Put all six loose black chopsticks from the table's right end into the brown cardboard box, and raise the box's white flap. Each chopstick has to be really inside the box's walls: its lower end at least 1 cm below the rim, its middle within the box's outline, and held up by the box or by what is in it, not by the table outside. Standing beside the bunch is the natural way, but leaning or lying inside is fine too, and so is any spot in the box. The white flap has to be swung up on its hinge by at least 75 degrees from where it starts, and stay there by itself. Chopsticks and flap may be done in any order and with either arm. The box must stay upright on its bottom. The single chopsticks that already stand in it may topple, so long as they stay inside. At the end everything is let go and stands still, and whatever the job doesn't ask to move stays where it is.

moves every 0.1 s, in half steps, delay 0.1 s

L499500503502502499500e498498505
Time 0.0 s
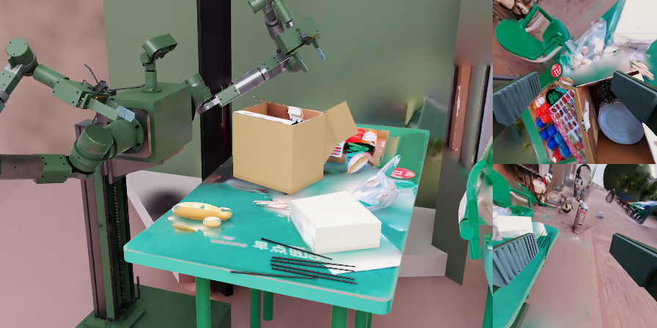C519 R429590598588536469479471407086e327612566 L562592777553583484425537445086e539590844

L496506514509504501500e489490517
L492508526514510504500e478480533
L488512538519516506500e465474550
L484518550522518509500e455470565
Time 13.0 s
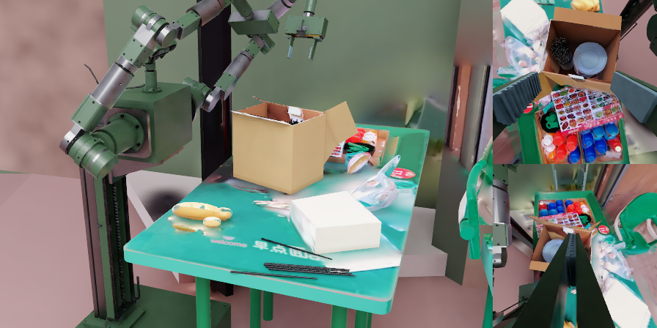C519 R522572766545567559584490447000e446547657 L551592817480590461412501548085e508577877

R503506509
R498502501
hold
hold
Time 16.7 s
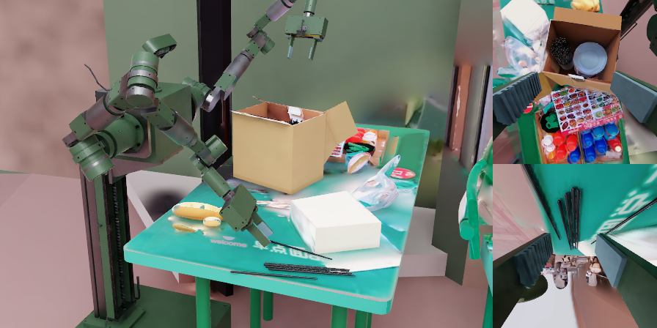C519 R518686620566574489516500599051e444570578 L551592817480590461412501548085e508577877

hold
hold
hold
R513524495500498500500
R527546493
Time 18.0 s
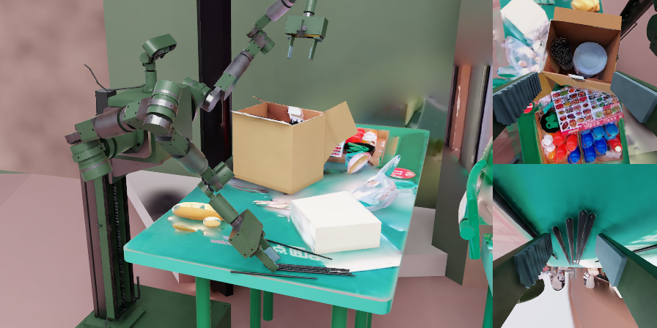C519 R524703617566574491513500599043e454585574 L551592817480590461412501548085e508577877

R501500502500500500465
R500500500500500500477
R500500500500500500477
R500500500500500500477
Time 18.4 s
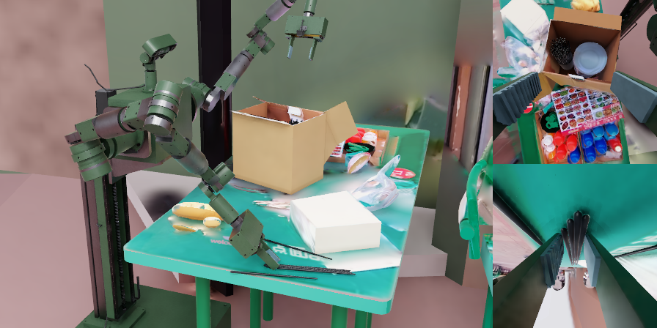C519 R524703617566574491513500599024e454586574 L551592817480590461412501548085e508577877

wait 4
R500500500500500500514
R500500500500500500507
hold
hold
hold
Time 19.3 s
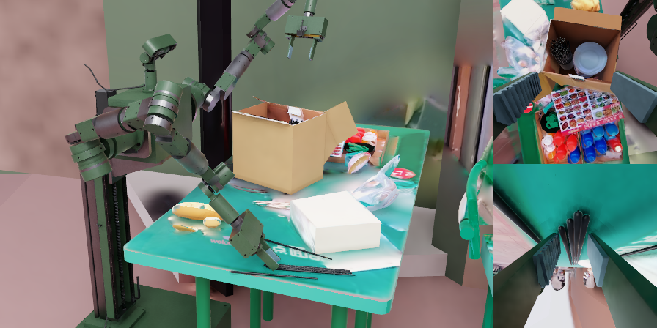C519 R524703617566574491513500599032e454586574 L551592817480590461412501548085e508577877

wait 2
R500502500
R500506500
R500504500500500500469
R500502500500500500469
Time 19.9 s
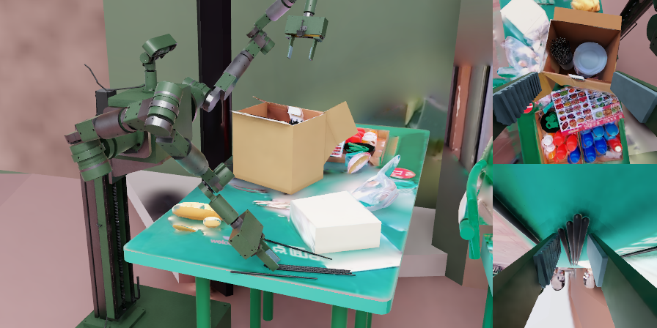C519 R524704618566574492513500599027e454586574 L551592817480590461412501548085e508577877

R500502500500500500479
R500502500500500500479
R500500500500500500479
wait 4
R500464500
R500430500
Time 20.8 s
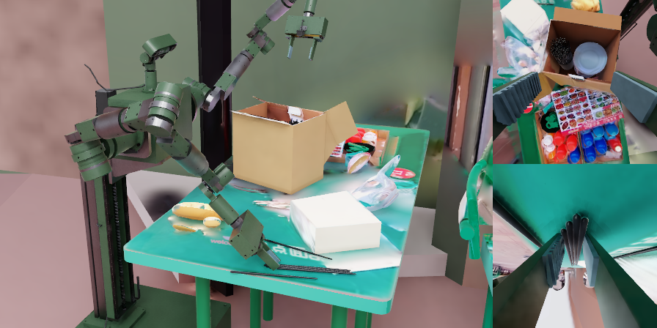C519 R524703618566575492513500599022e453584575 L551592817480590461412501548085e508577877

R501394502
R501372504503502501490
R499364522510508503490
R497366539514514504490
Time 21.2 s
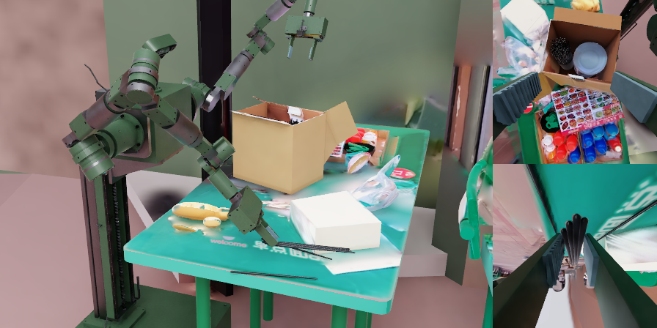C519 R523682619564576492514498599022e442566580 L551592817480590461412501548085e508577877

R490378563522522507490
R486390581529528511490
R482402595534530512490
R480410600536532513490
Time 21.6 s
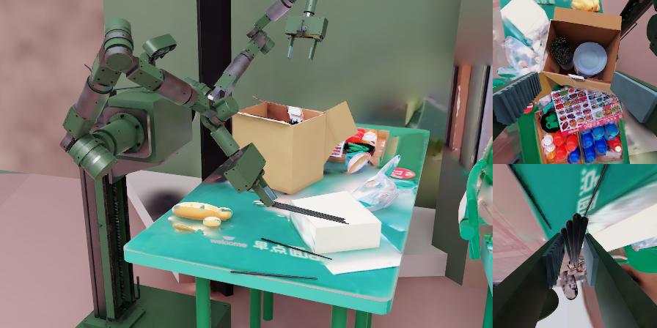C519 R520658633558582496532483593022e429550590 L551592817480590461412501548085e508577877

R479412603537532515490
R477412603537532515490
R479414605537532515490
R479414605537532515490
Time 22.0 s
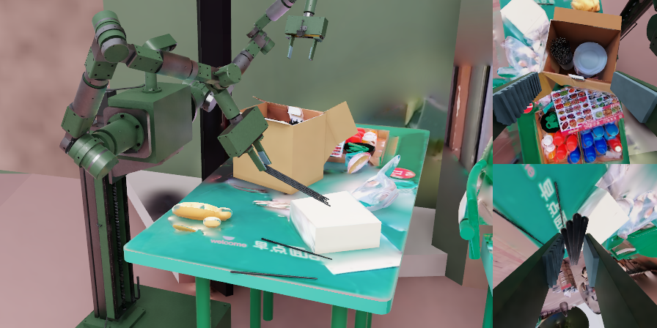C519 R516640654549587506556464575022e426546595 L551592817480590461412501548085e508577877

R479414605537532515490
R478414605537532515490
R479414605537532515490
R479414603537532515490
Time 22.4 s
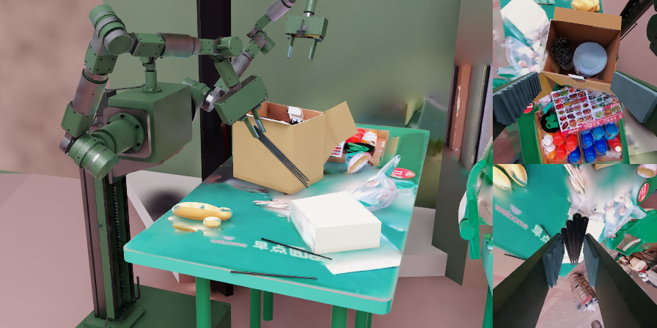C519 R511622676542589519576454547022e426543602 L551592817480590461412501548085e508577877

R479414603537532515490
R478414605537530515490
R478414605537532515490
R479414603535532515490
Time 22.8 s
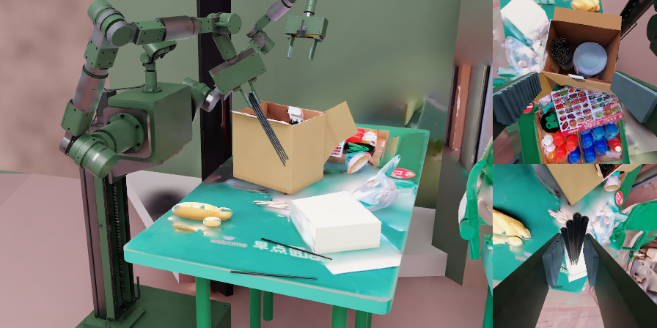C519 R507604698538586534589455513022e425539611 L551592817480590461412501548085e508577877

R479416605535530515490e514496535
R480416607537532515490e520500533
R491422607534530513490
R502430609532528512490
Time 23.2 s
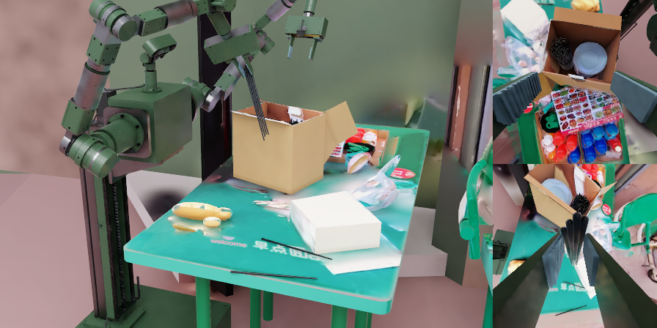C519 R503586720539579547592467479022e427538620 L551592817480590461412501548085e508577877

R516444613529524511490e535506570
R528454615527522510490e551516573
R540470613522518509490
R554484606517516507490
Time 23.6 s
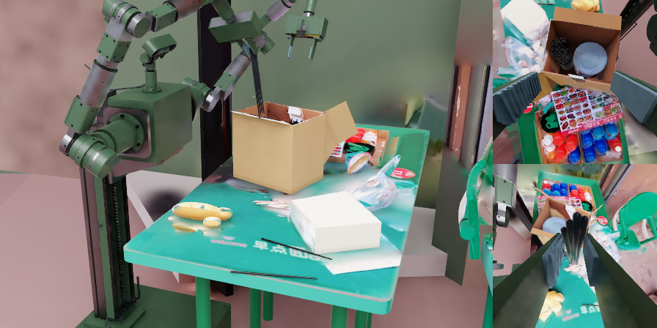C519 R508573743543571555588481457022e433539635 L551592817480590461412501548085e508577877

R560496598513512506490
R561504591510508505490e568550591
R552508575508506504490e562552574
R542508559506504504490
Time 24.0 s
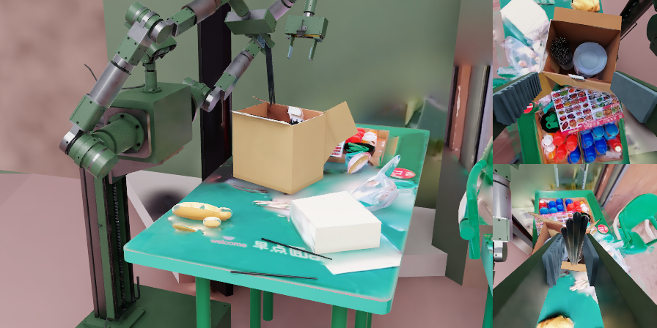C519 R520572763545567559585489448022e443545653 L551592817480590461412501548085e508577877

R523506530
R504504511
hold
hold
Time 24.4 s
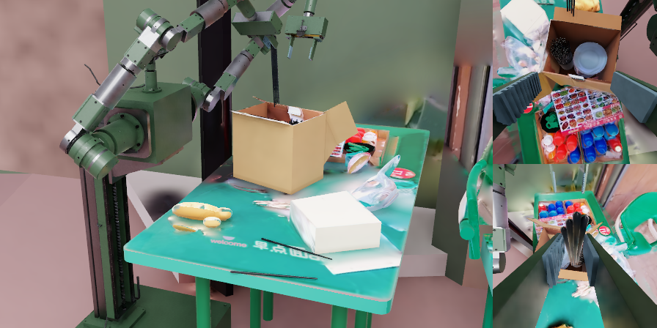C519 R524573769545568559584491446022e448550661 L551592817480590461412501548085e508577877

hold
R507522502
R515544505
R515580507496500501490
R512606511495500504490
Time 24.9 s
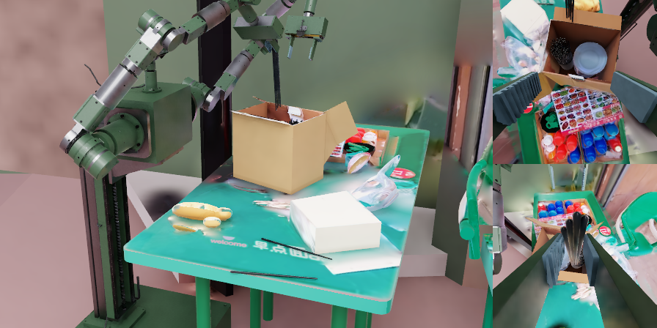C519 R526579770545567559584491447022e450551660 L551592817480590461412501548085e508577877

R510618509496500506490
R510620509496500506490
R510620511494500506490
R510620511493500505490
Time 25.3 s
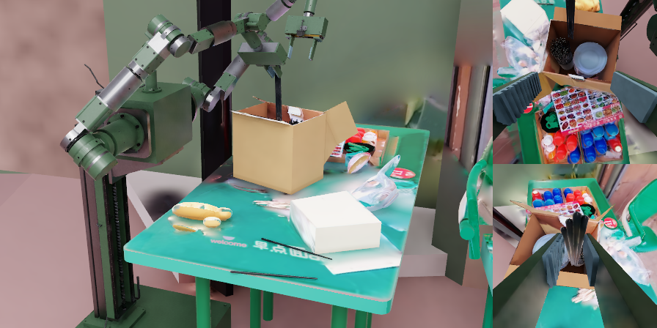C519 R528603771543571557584492447022e455556659 L551592817480590461412501548085e508577877

R510622511493502505490
R508622512494502506490e543548515
R504604511495500504490e540546511
R501588510496500501490
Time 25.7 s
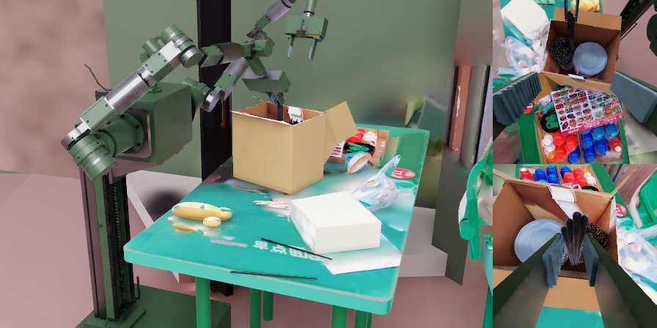C519 R531628773541575552584492446022e462563663 L551592817480590461412501548085e508577877

R499568509496500501490
R496556508496500499490
R498548505
R498540507497498499490
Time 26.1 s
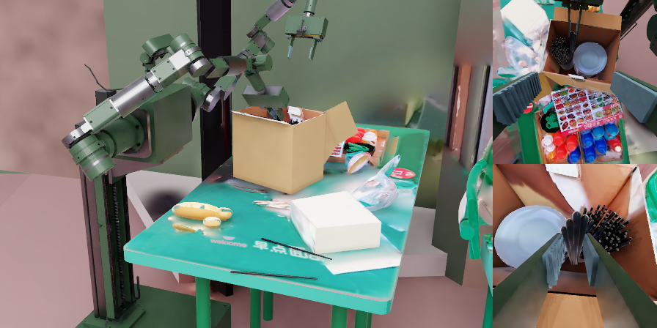C519 R531641775541576550584490446022e468571664 L551592817480590461412501548085e508577877

R498522505498500501514e525536493
R497506503501500502511
R500500500500500500506
hold
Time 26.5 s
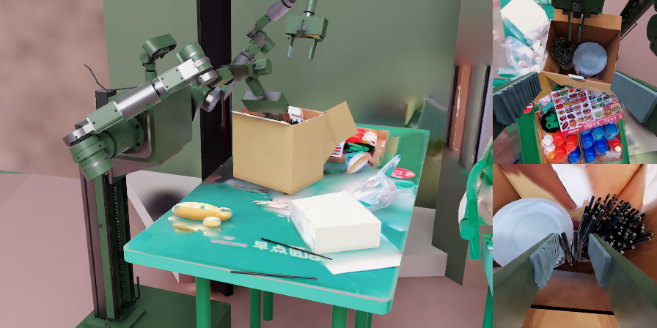C519 R530646776541577550584490446034e472577663 L551592817480590461412501548085e508577877

hold
hold
hold
hold
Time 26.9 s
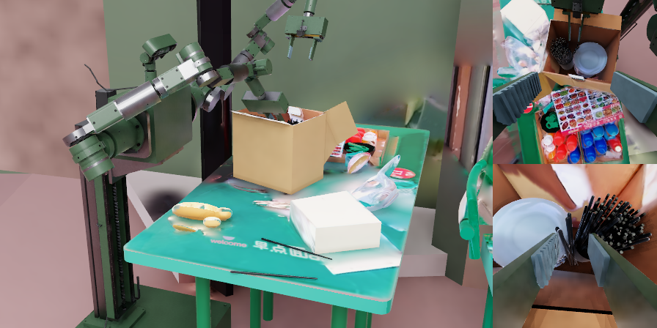C519 R530646776541577550584490446033e472576663 L551592817480590461412501548085e508577877

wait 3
R493472492
R488444483
R483416474
R479400469
R474420437490488495500
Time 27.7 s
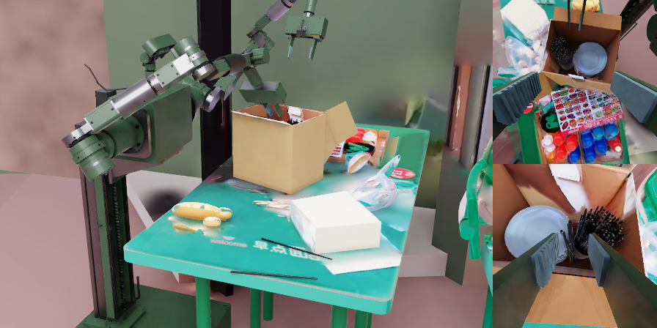C519 R527633772541577550584490446033e469571658 L551592817480590461412501548085e508577877

R469446405478478491500
R472490383471472489500
R473524376468468488500
R475538373468468488500
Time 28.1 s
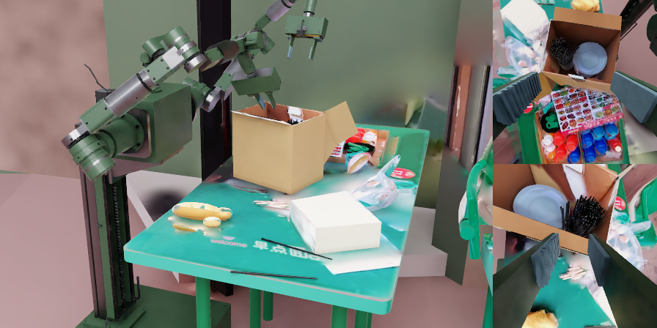C519 R520625753538582543591476465033e465563643 L551592817480590461412501548085e508577877

R477538373468468486500
R477538373466466487500
R475538375466466487500
R475538375468466486500
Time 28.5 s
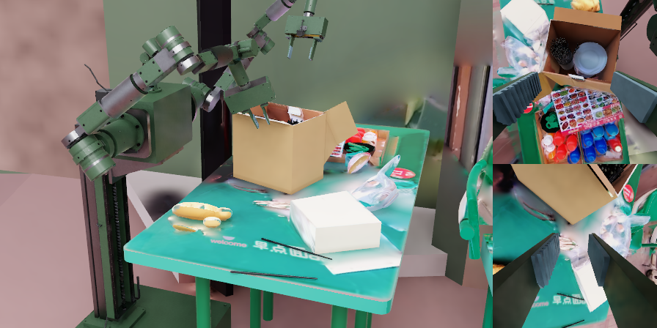C519 R515634726537588531592462497033e463561625 L551592817480590461412501548085e508577877

R475538373468466486500
R475538373466468487495
R475538373466468487495
R475538373466466488500
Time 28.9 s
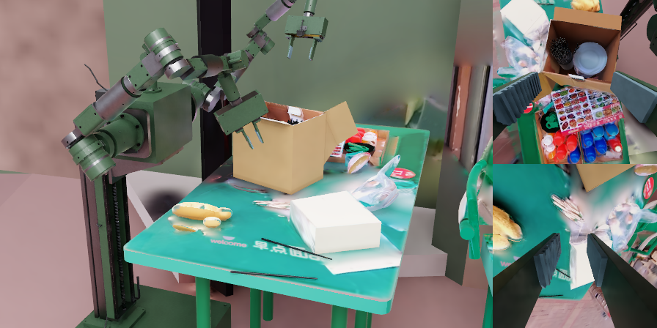C519 R509643700539590518585457531030e457560609 L551592817480590461412501548085e508577877

R475538373466466488500
R475538373468466486500e444492431
R475536375468468486500e438492433
R475536375468468486500
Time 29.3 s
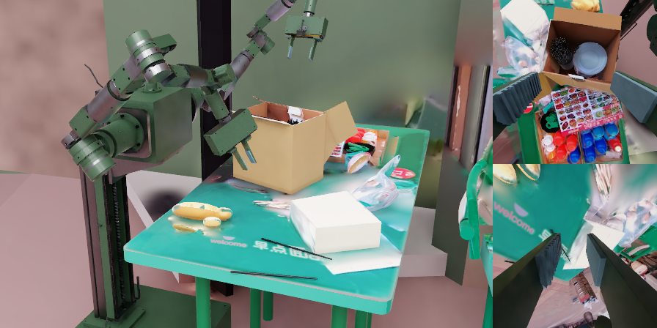C519 R504651673545589506568462562029e447560594 L551592817480590461412501548085e508577877

R475538375466466487500
R475538373466466487500
R475538373468466486500
R475544381470470487500
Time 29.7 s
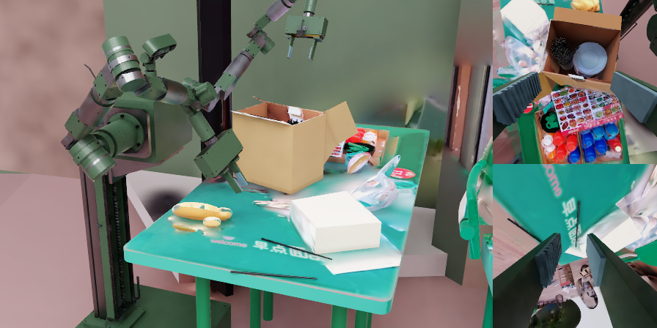C519 R499660647553584497545475586029e435562579 L551592817480590461412501548085e508577877

R476550388470472487500e432524439
R478562400475474490495e445530447
R481570409478478491495
R484574425483482493500
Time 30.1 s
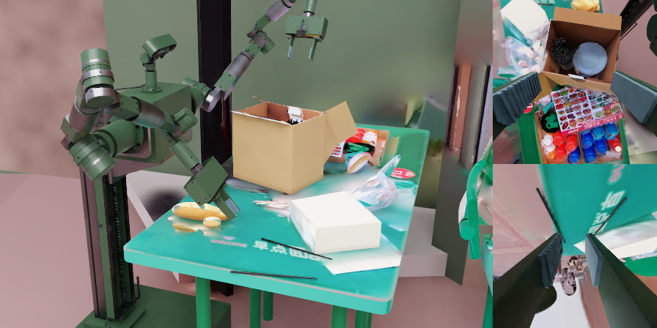C519 R494671624562578492524491597026e423568566 L551592817480590461412501548085e508577877

R485578438486486496500
R489566455490490497500
R489556470495494498500
R495530485
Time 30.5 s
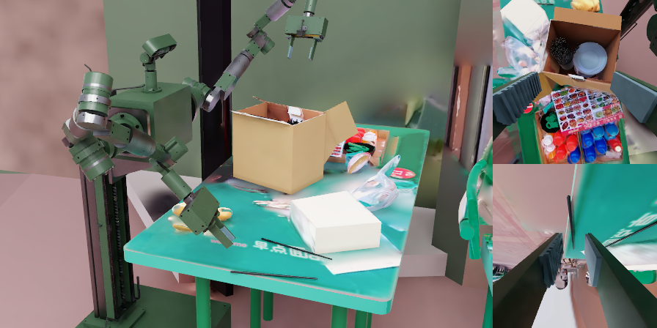C519 R492685612566574491515499599025e421578558 L551592817480590461412501548085e508577877

R496510495e505498502
Re505490507
hold
hold
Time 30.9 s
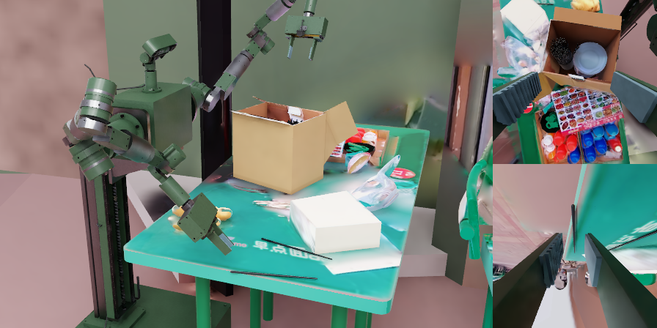C519 R491688611566575491514500599025e422581557 L551592817480590461412501548085e508577877

hold
R513524500
R525548498
R525560498498498501500
R524560496
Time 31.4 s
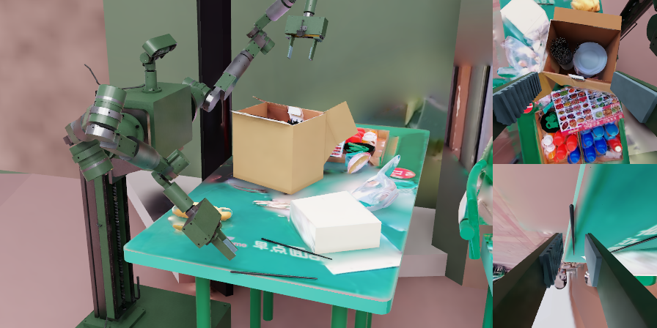C519 R494693611567574491514500599025e427586556 L551592817480590461412501548085e508577877

R512550498
R503538501
R499526503
R498518501
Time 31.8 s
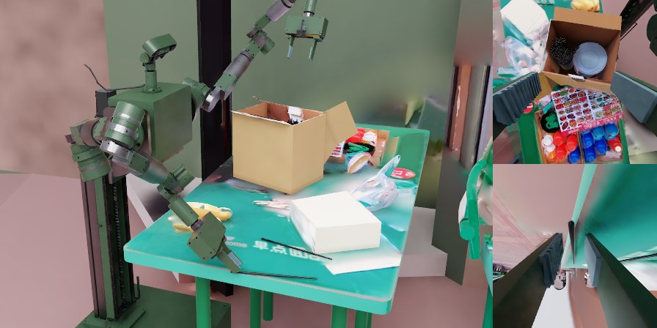C519 R497703610566574491513500599025e433594556 L551592817480590461412501548085e508577877

R500508500501500502475e506498504
R500502500501500502475e504492505
R499500498500500500490
hold
